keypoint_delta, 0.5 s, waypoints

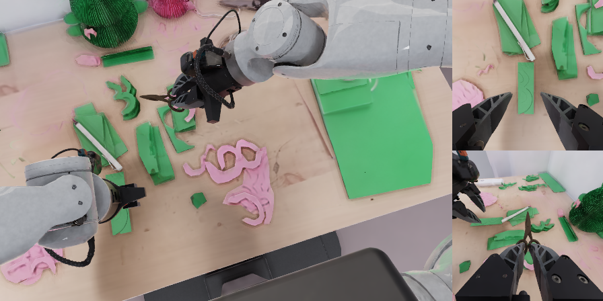R -87 678 289, -72 69 -6, -8 0 100, 12. L -210 742 107, -3 99 14, 98 0 20, 52. Camera 786, 0 96 27, 100 0 0

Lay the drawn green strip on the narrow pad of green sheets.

R500500500499500512501500488 L499511501496499499504499500
